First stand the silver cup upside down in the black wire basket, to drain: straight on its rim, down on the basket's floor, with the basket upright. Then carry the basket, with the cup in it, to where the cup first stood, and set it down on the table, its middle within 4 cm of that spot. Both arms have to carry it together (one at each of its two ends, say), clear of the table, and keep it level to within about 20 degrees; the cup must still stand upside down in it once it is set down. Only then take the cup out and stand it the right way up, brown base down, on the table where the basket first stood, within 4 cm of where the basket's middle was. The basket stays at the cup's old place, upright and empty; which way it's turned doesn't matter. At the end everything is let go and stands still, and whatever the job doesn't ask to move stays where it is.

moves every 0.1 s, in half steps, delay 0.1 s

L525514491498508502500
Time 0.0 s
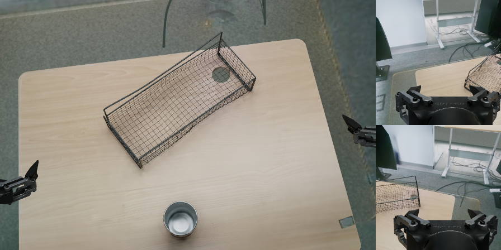C569 R588710344470557576592497539102e642665201 L416712315510559580599501487102e402660166

L551526480496518501500
L566534474494522501500e463442507
L562534473494520503500e456436517
L564536472494522503500
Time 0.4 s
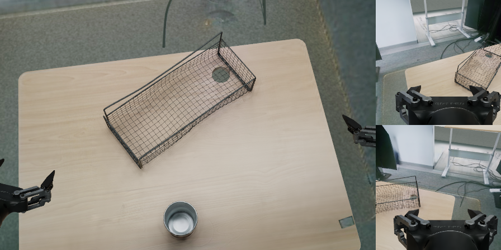C569 R588710344470557576592497539102e642665201 L425717311518562577597502476102e398654167

L540522483496514501500
L538520483496512501500
L553526478496518503500e468464528
L566532472494522501500e463458538
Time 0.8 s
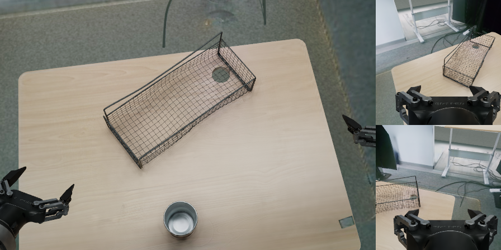C569 R588710344470557576592497539102e642665201 L434722308525564572594503465102e393648170

L541522481496514501500
L541522481496514501500
L555528479496518501500
L563530476496522501500
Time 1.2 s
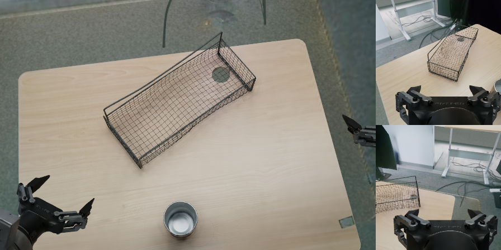C569 R588710344470557576592497539102e642665201 L444727303532567567589503454102e388643176

L538518485498514502500e479482536
L536520484496512501500e479482542
L551530478496518503500
L562534475494522503500
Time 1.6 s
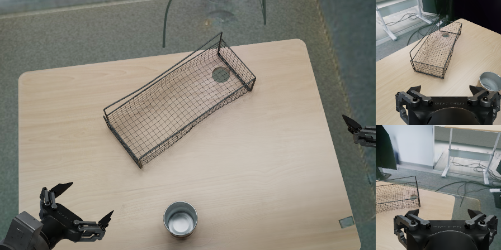C569 R588710344470557576592497539102e642665201 L454732299539569560582503443102e383640184

L536520486496512501500
L534520486498512502500
L549528480496518503500
L562532473494520503500
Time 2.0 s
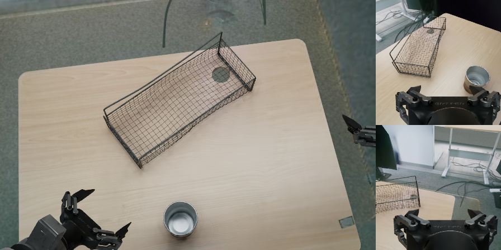C569 R588710344470557576592497539102e642665201 L464737295544572553575503433102e382643190

L538518489498512502500
L538518487496512500500
L542526483496516501500e508536519
L547526482496514501500e507534521
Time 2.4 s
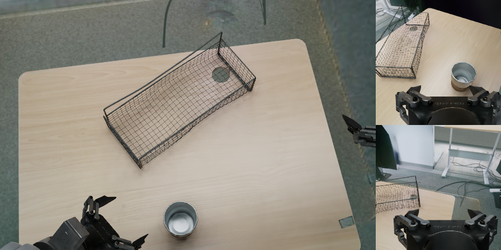C569 R588710344470557576592497539102e642665201 L473742292549574545566502425102e384652192

L536520486496512501500
L523510493498508500500
L517510496500506500500
L519512492498506502500
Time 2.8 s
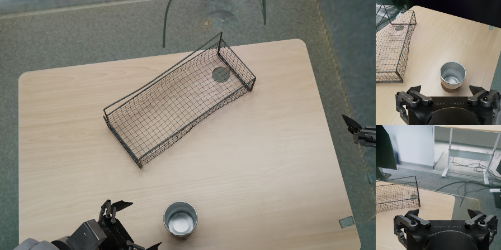C569 R588710344470557576592497539102e642665201 L479746289552576540560501420102e386657196

L519510492498506502500
L515506496e498502518
L513508496498504500500e496498520
L511508495
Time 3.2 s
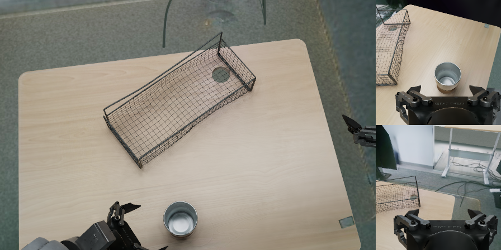C569 R588710344470557576592497539102e642665201 L483747288553576537557500418102e386659198

L508508497500504502500
L513508496498504500500
L508504499
hold
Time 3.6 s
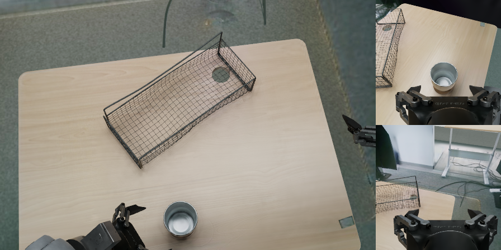C569 R588710344470557576592497539102e642665201 L485749287554577535555500416102e387661199

Le495494509
Le495494509
hold
hold
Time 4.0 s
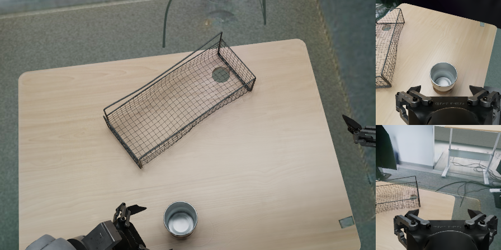C569 R588710344470557576592497539102e642665201 L485749287554577535555500416102e386661200

hold
hold
L511518507
L524536517
L532546518
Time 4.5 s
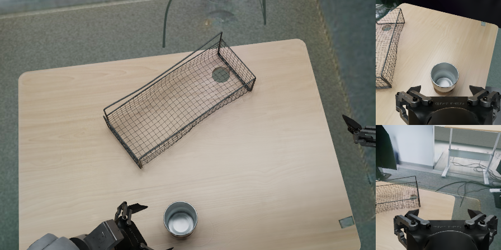C569 R588710344470557576592497539102e642665201 L487751288554577535555500416102e388663201

L528544518
L522538515
L517532512e513522524
L511520507e503508523
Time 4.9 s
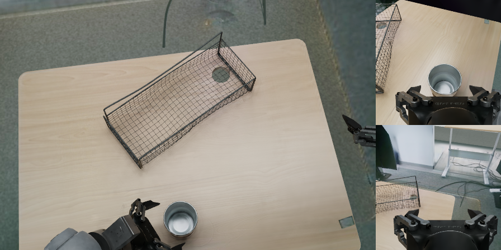C569 R588710344470557576592497539102e642665201 L492759291554577535555500416102e393673204

L509516507
L511514507
L511514507
L509512507
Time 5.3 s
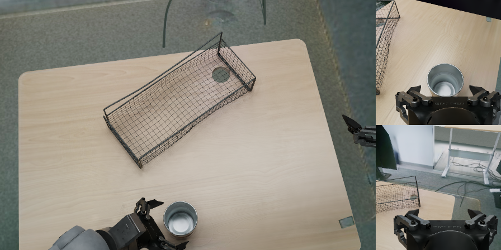C569 R588710344470557576592497539102e642665201 L494763293554577535555500416102e394675207

L509510505
L509510505e500502518
L509510505e500502520
L504508502
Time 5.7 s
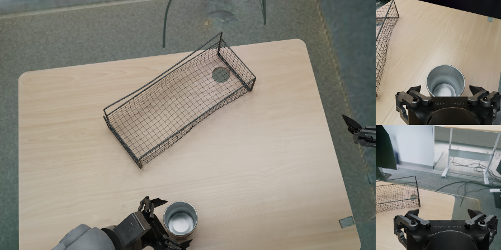C569 R588710344470557576592497539102e642665201 L496765294554577535555499416102e395676209

L502504502500500500460
L504500502502500500460
L502498502502500500470
L502498500500500500488
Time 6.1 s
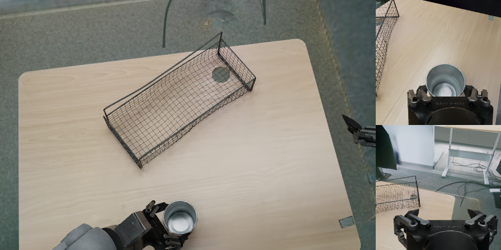C569 R588710344470557576592497539102e642665201 L496766294553577535555500416073e395676210

L502498498500500500489
L502498498500500500489
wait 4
R487502492497498510500 L502484500495498491490
R472506484494498517500 L502468500490494483490
R468508480493498521500e512476498 L495452505489488476490
R461510477493496525500e520466500 L498444502485486472490
